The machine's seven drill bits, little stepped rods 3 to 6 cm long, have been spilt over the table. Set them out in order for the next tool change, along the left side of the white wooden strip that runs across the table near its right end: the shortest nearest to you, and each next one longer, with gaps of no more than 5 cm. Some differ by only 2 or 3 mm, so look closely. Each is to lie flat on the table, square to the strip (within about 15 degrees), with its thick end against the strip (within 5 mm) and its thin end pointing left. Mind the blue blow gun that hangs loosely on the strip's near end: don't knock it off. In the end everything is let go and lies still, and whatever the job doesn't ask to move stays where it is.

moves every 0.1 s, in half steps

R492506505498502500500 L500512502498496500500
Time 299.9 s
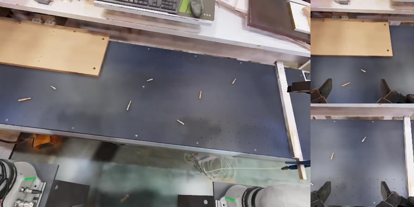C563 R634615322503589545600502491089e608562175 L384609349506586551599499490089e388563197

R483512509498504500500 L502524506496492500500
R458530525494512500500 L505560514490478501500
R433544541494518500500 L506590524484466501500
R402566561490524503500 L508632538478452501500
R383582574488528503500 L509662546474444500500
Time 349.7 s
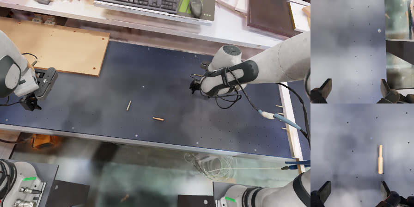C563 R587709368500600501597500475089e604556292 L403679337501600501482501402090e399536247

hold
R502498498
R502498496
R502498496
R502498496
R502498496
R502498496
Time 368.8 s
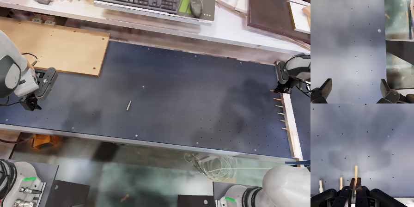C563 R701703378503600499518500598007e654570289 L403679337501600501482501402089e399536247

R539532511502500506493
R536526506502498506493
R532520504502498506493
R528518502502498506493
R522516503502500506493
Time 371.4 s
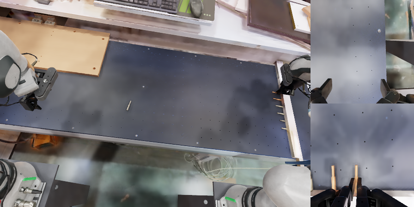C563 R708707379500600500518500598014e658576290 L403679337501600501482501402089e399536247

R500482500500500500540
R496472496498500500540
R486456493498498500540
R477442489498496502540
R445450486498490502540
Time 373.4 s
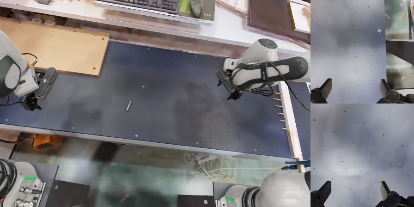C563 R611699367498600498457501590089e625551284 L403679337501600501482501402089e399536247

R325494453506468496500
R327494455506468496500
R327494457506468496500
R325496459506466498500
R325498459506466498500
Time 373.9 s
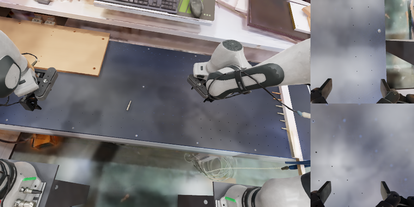C563 R576698360499600498437501578089e614550285 L403679337501600501482501402089e399536247

R325500461504468498500
R323504468504468498500
R320506472502468498500
R320510474500468498500
R318512476500468498500
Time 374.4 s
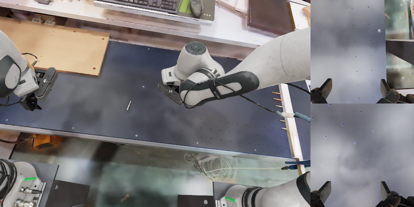C563 R541696353499600500421499562089e602553287 L403679337501600501482501402089e399536247

R316518478500468498500
R316522478500468498500
R320532480500468498500
R324540482500468498500
R345550484500472498500
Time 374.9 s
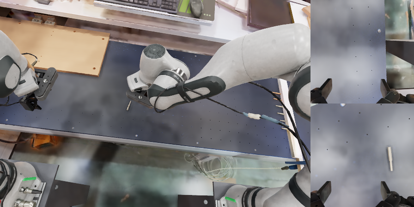C563 R507698348499600500409499543089e589562293 L403679337501600501482501402089e399536247

R361556489500474498500
R393556495502478498500
R418554501502480498500
R448546505502486498500
R470538508502490498500
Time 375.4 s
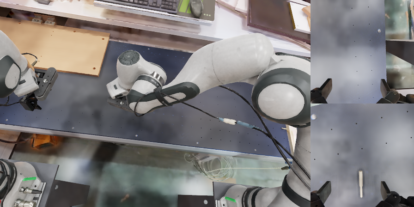C563 R490704345499600499405500532089e579573298 L403679337501600501482501402089e399536247

R487528509504494498500
R494522506504496498500
R496516502
R494512500
R494510498504496498500
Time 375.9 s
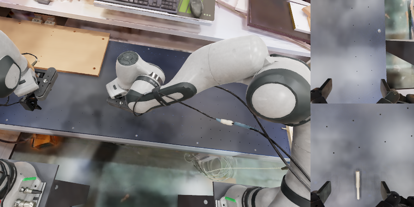C563 R489707346499600499405500531089e578576299 L403679337501600501482501402089e399536247

R494510498504496498500
R496510498
R498508500
R498504500
hold
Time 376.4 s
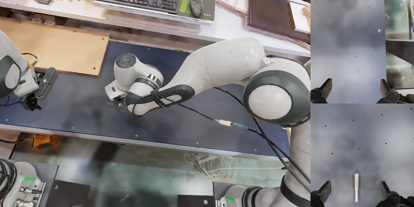C563 R489708346500600500404500529089e577576299 L403679337501600501482501402089e399536247

hold
hold
hold
hold
hold
R500500500
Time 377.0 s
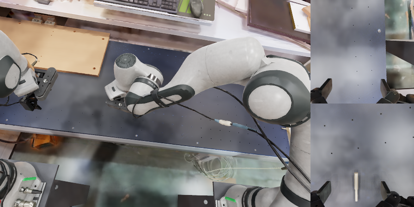C563 R488708346500600500405500530089e577577299 L403679337501600501482501402089e399536247

R500502502
R502504502
R502506504
R500506504
R500506502
R498504502
R498502502
R498502502
R498502502
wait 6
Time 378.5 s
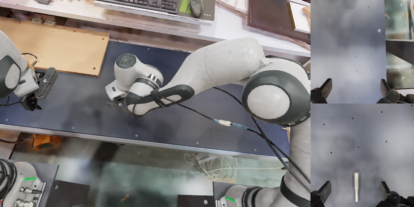C563 R489709346500600500405500530089e577577299 L403679337501600501482501402089e399536247

R498500500500498500460
R500502500500498500460
R500502500500498500460
R500502500500498500460
R500502500500498500460
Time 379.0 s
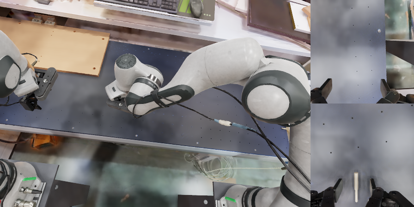C563 R489709346500600500405500530048e577577299 L403679337501600501482501402089e399536247

R500502500500498500460
R500500500500498500460
R500502500500500500468
R502498498500500500478
R502498498500500500489
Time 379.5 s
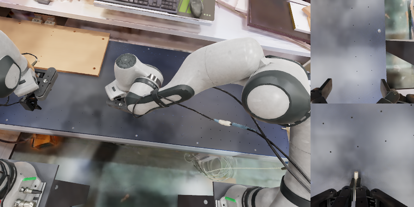C563 R489709347500600500404500530007e577577299 L403679337501600501482501402089e399536247

R502498498500500500493
R502498498500500500493
R502484498500500500493
R502472498
R508450497500504500493
R516428499498508500493
R548428501498528500493
R582436501496546498493
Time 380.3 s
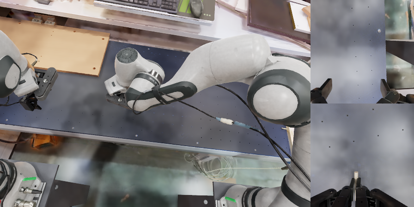C563 R489703350498600502406497535007e579574298 L403679337501600501482501402089e399536247

R632456501494572496493
R665472503494592496493
R689482508496606498493
R701484509498612498493
R703482507498614498493
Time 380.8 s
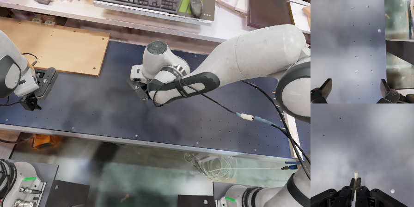C563 R517701357500600500441499581007e589563294 L403679337501600501482501402089e399536247

R701480505498614498493
R695478503498614500493
R691478501500616500493
R689480502500616500493
R687482502498616500493
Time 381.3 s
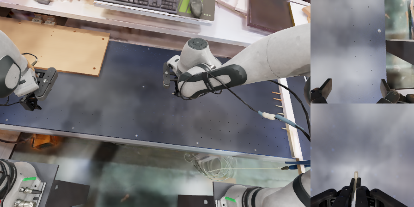C563 R554700365501600500509499600007e600555289 L403679337501600501482501402089e399536247

R683482502498616502493
R681484504498616502493
R679484506500616502493
R675486507498616502493
R671488507498616502493
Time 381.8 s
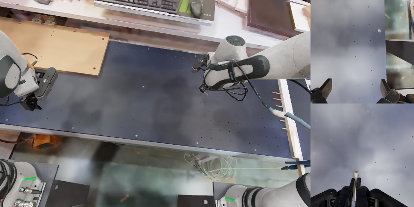C563 R591699371501600500573499568007e608552287 L403679337501600501482501402089e399536247

R669490509498614502493
R667490511498614504493
R663490517500614504493
R662492523498616504493
R662496525498616504493
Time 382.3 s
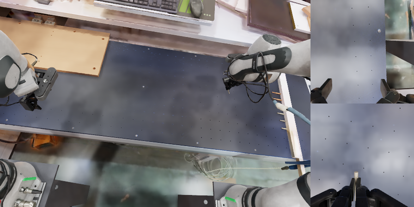C563 R627697376502600502600498503007e615553288 L403679337501600501482501402089e399536247

R660504528496616506493
R660508530494616506493
R660512532495614508493
R661512534495614508493
R661516536495614508493
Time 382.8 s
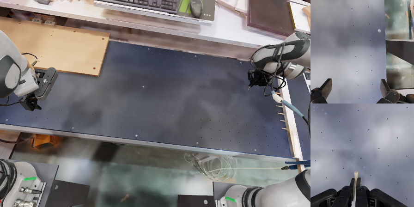C563 R661696381503600503577500436007e623559293 L403679337501600501482501402089e399536247

R661518538495616508493
R653526540495616508493
R647534540497614510493
R625544538497606510493
R609552535497598510493
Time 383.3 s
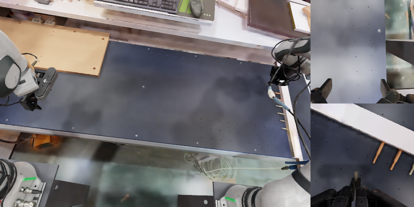C563 R692698387504600502517502401007e631571301 L403679337501600501482501402089e399536247

R582554529497580508493
R562552524497564508493
R539544515497542510493
R527536508497528510493
R522526501497518510493
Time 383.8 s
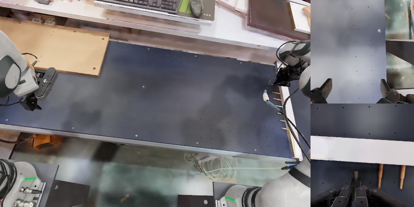C563 R705705390505600501487502401007e636583306 L403679337501600501482501402089e399536247

R520520495497512510493
R516514493499510510493
R511512491499508512493
R503510492499506512493
R499510492497506510493
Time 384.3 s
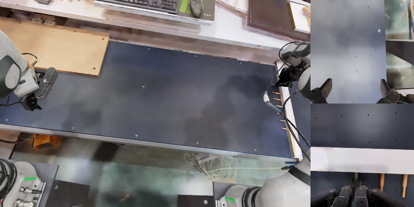C563 R709706390504600501484502401007e639586307 L403679337501600501482501402089e399536247

R499510492499504510493
R499510492499504510493
R499510490499504510493
R499510490499504510493
R499508492499504508493
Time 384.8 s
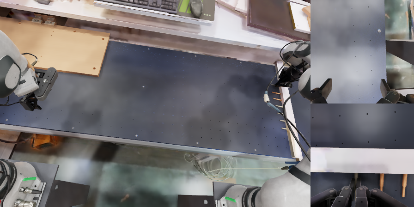C563 R709707390502600501483501401007e640586307 L403679337501600501482501402089e399536247

R500506494498502506493
R500504496
hold
hold
hold
hold
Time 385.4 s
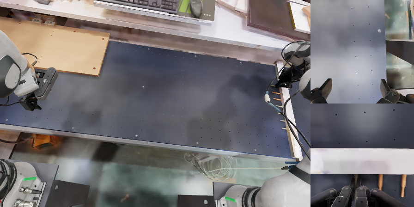C563 R709708389500600500482500402007e641587307 L403679337501600501482501402089e399536247

R502498500500500498540
R502496500500500498540
R500484500500500498540
R496472502500500498540
R488444499500500500540
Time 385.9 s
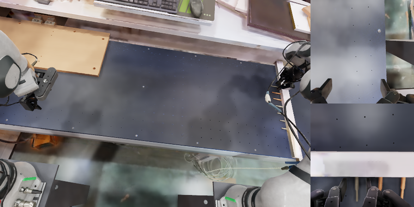C563 R711707389500600501482501402044e641586306 L403679337501600501482501402089e399536247

R480418493500500500540
R458394469498500500540
R434382446496498500530
R404384414496498502520
R383390391494500502511
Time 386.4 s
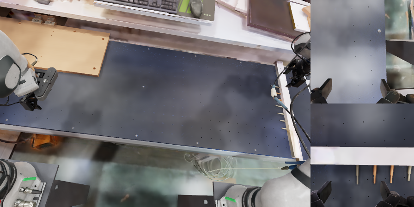C563 R707690387501600502482502402088e637575302 L403679337501600501482501402089e399536247

R380410386
R386430389
R408456410
R429476429
R451490449
